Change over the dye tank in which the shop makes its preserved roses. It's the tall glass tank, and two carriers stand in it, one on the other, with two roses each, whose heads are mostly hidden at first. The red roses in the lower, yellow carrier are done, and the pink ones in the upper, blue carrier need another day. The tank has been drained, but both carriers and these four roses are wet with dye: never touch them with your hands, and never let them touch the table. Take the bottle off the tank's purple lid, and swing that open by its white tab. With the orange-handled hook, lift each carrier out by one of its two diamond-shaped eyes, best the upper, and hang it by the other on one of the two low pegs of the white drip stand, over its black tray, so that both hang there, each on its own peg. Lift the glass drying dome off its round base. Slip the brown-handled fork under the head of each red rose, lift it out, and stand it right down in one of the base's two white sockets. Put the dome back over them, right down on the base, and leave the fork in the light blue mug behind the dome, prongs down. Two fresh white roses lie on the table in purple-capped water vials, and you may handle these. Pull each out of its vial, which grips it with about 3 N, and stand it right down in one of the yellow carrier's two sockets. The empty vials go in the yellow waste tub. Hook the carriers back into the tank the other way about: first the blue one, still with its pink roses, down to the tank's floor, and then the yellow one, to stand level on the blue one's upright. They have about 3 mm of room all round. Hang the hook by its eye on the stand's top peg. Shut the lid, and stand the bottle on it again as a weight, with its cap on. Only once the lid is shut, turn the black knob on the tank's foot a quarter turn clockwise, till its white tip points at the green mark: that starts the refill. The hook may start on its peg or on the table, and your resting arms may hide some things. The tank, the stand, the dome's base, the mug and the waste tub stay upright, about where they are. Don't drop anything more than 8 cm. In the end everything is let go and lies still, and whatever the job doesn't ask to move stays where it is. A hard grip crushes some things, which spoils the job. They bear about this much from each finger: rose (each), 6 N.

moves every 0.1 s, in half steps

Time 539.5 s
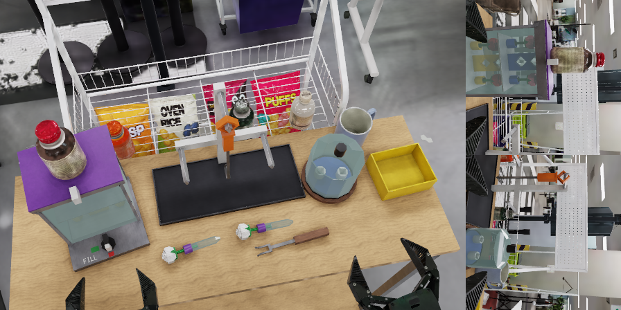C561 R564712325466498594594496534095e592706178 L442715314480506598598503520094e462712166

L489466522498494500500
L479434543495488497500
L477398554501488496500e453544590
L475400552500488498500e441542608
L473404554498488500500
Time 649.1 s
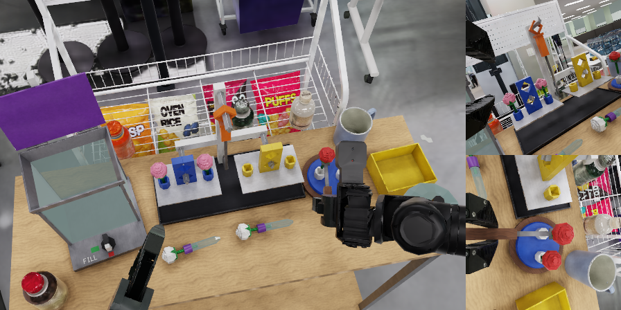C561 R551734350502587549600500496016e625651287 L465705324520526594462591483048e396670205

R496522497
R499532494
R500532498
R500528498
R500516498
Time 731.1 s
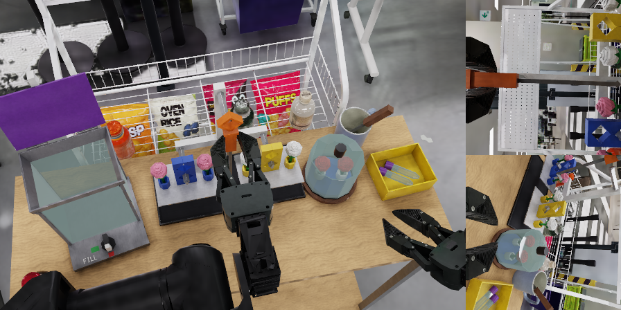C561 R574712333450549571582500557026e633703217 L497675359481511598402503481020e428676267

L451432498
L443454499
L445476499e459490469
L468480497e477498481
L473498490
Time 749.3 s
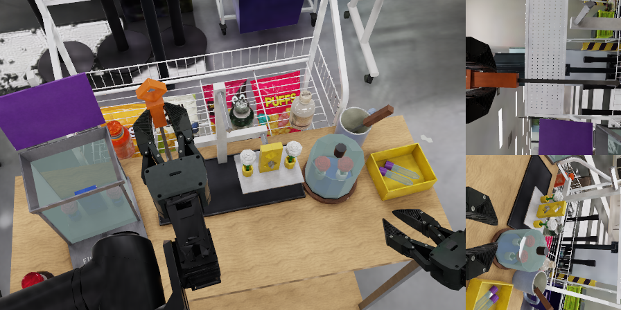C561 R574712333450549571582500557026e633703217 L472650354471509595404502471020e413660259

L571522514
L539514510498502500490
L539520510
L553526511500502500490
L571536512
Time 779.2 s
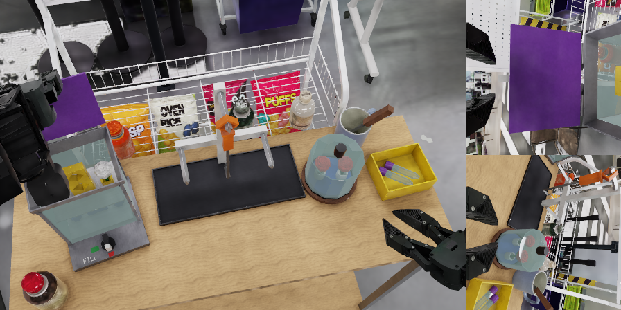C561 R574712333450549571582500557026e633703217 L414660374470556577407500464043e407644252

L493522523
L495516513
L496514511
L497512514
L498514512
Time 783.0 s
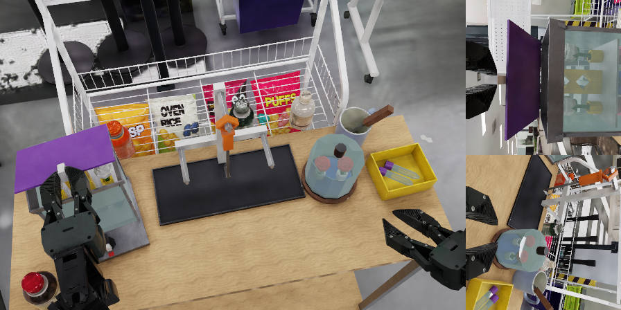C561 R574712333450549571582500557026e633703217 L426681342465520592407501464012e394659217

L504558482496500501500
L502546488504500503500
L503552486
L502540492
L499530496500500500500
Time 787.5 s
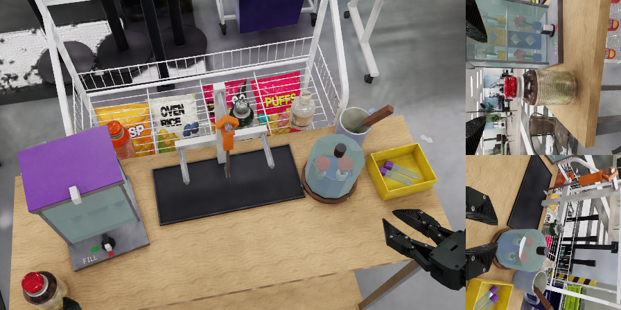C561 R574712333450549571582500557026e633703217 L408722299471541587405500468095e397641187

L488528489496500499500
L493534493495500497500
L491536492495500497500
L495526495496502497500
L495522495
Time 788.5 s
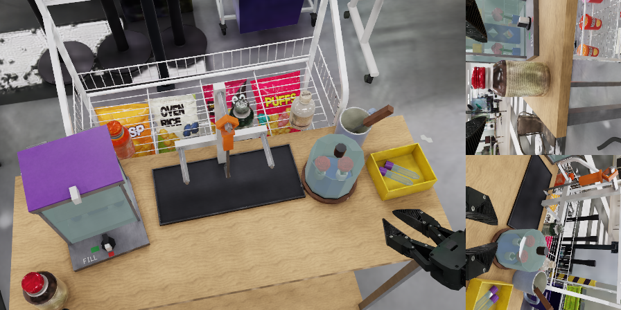C561 R574712333450549571582500557026e633703217 L406734296472547584405500469095e396644189

L498508500
hold
hold
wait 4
L494516519
L488532540498500498500
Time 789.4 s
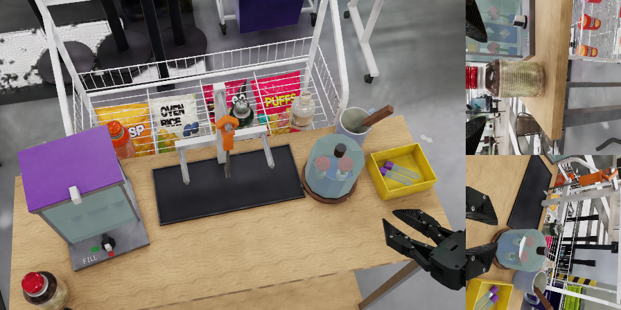C561 R574712333450549571582500557026e633703217 L405737298473548584405501469095e396646191

L490520531
L488514528
L490522531
L487520532
L490508518
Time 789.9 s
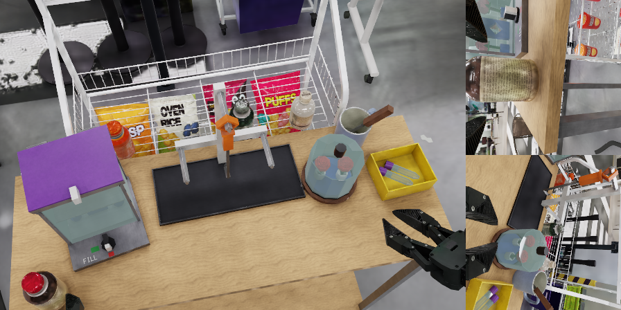C561 R574712333450549571582500557026e633703217 L403743305473548584405501469095e395653196

L493506515
L494510517
L494510517
L495506515
L495506515
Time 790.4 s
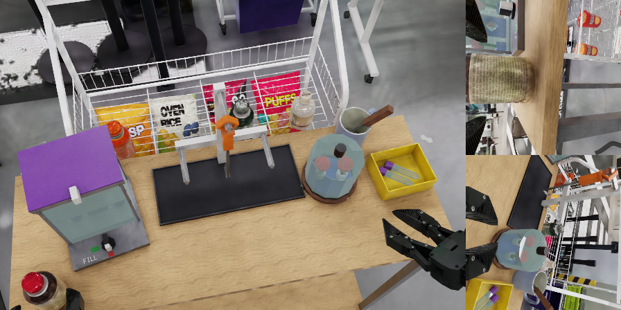C561 R574712333450549571582500557026e633703217 L402745308473548584405501469095e394656198

L495506515
L493506513
L496504511
L496500507500500500461
L499498504500500500461
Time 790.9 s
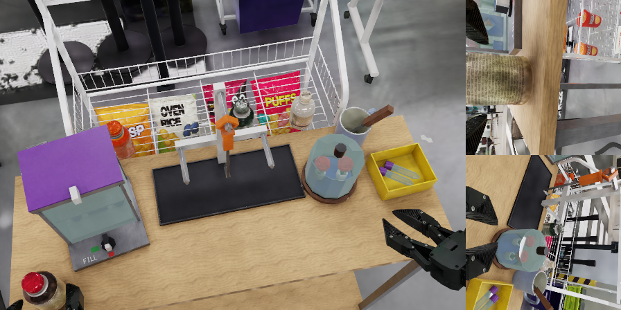C561 R574712333450549571582500557026e633703217 L401747310473548583405501469083e394658200

L498496502502500500466
L498496502502500502481
L500498502500500502491
L500498502500500500491
L500498502500500500491
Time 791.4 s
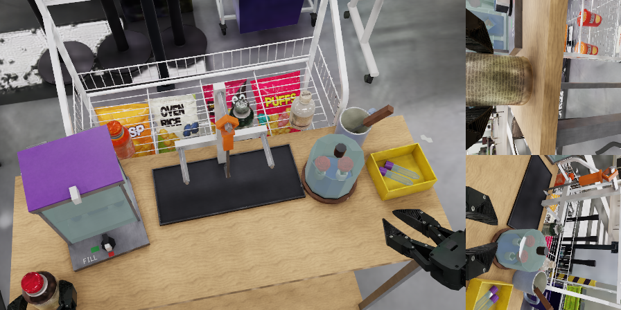C561 R574712333450549571582500557026e633703217 L401747310473548583405501469066e394657199

hold
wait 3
L500452500
L500406500
L508376512
L520380514
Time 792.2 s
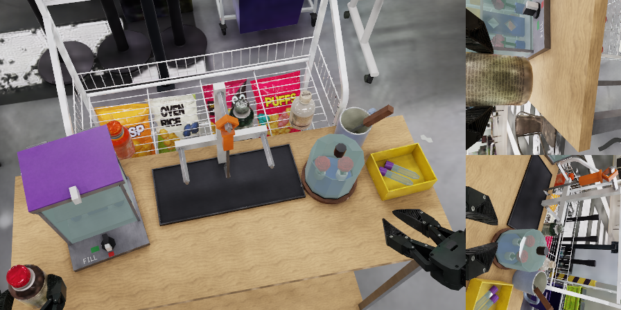C561 R574712333450549571582500557026e633703217 L400730310472549583405500468066e395647192

L531386519
L540386525
L548388526
L549388528
L551390531
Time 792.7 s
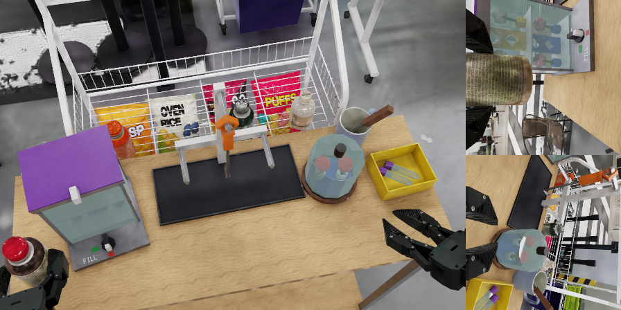C561 R574712333450549571582500557026e633703217 L409706314472549582405500468066e397640187

L549388530
L546392534
L543396537
L533416550
L520428563
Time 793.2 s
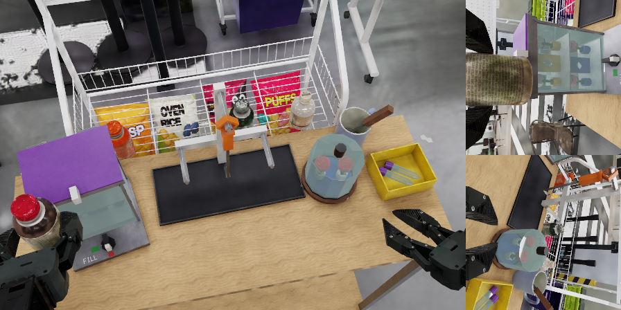C561 R574712333450549571582500557026e633703217 L421681324473549583405500469066e395645197

L508454571
L499468573
L496482560
L491488562
L488494569
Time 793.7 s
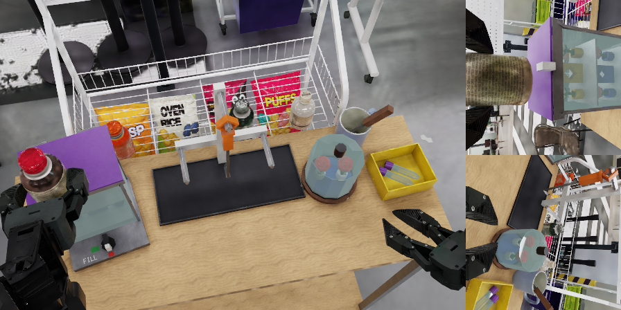C561 R574712333450549571582500557026e633703217 L422676341474548584405500470066e394654217

L487498573
L490498547
L491502545
L492506558
L492508558
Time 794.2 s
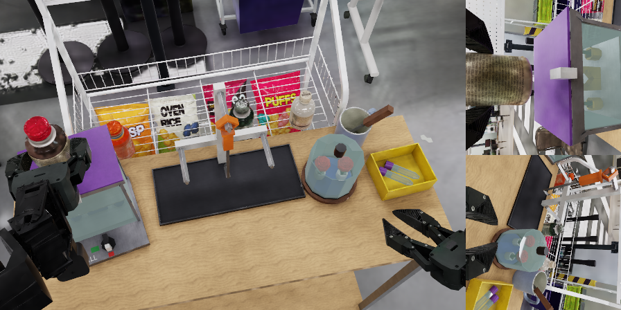C561 R574712333450549571582500557026e633703217 L420678355473548584405500470066e397658229

L493504535
L494514517
L498524510
L498530508
L499524506
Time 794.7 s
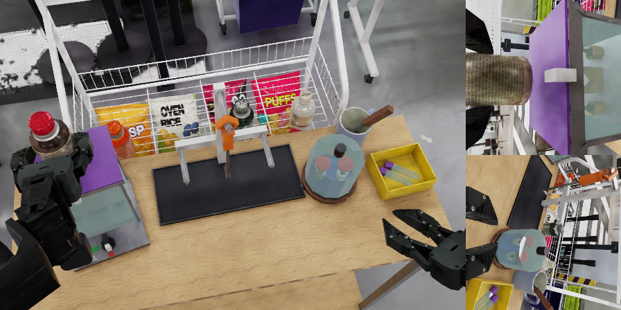C561 R574712333450549571582500557026e633703217 L419682359473548584405500469066e398660232

L499518504
L499514504
L500514502
L500514502
L500516500
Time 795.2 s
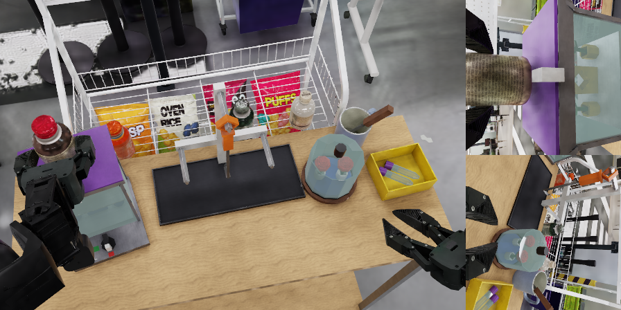C561 R574712333450549571582500557026e633703217 L419685360473548583405500469066e398661232

L502514500
L502508500
hold
L502500500502500500530
L502500500502500500530
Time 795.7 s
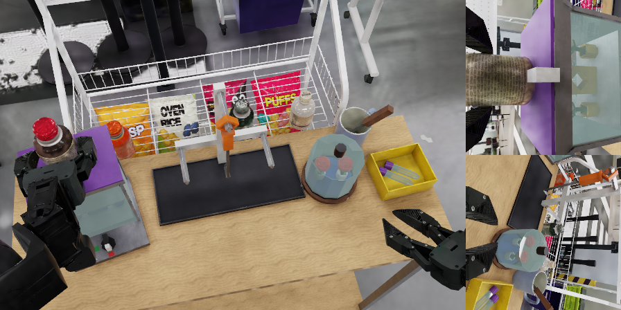C561 R574712333450549571582500557026e633703217 L419686360473547584405500469077e398662232

L502504498498500500524
L500504500498500500511
hold
hold
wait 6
L510486473
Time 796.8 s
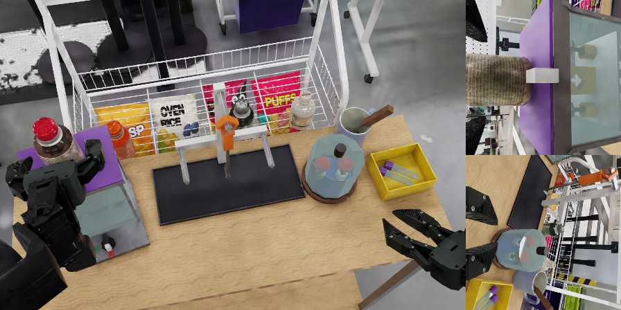C561 R574712333450549571582500557026e633703217 L419686359472548583405500469095e398662231

L517472448
L525462440
L517478465
L516490460500502500460
L518496440498500498460
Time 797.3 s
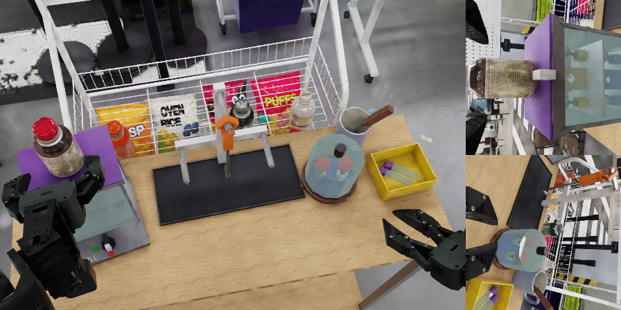C561 R574712333450549571582500557026e633703217 L423681347472548583405501468083e395658223

L522498443498500500460
L521520449494500499460
L518540444493500496475
L516544444493500496485
L517550446492500498495
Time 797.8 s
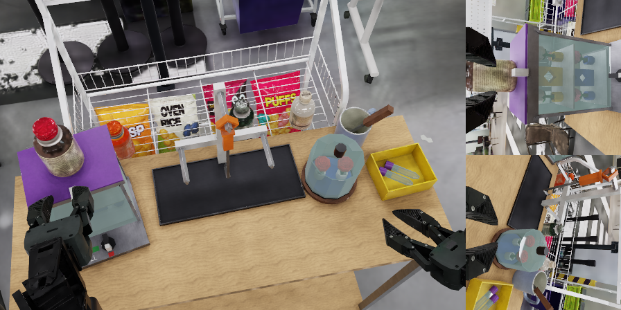C561 R574712333450549571582500557026e633703217 L426686333472552581406501467036e394654213

L517554446492500498500
L518558444490500498500
L513536466495502497500
L510538469495500497500
L510552461492498498500
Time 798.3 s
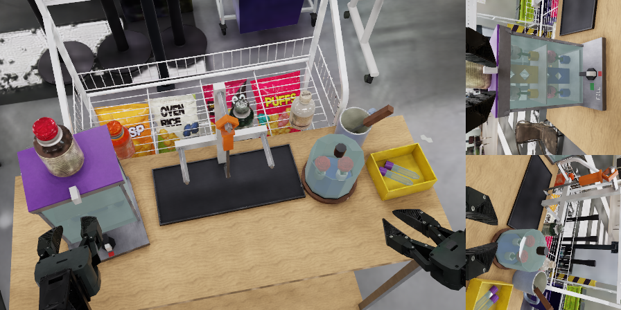C561 R574712333450549571582500557026e633703217 L429697323473556578406501467035e393652206

L515560456490500498500
L513564466491500496500
L511572476491500496500
L510564482491500496500
L507564495491498496500
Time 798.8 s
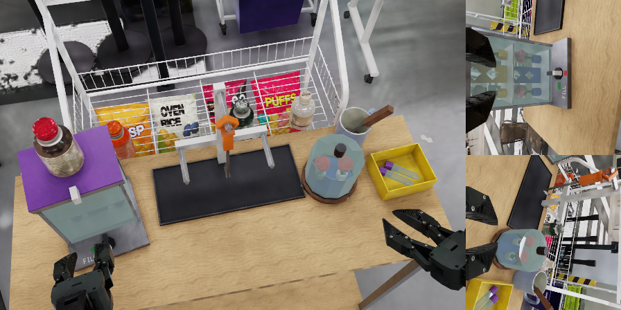C561 R574712333450549571582500557026e633703217 L431712317474563574406501466035e394654206

L502568509492498498500
L500570508490498498500
L499568514491498496500
L500568522493498496500
L498568520492498498500
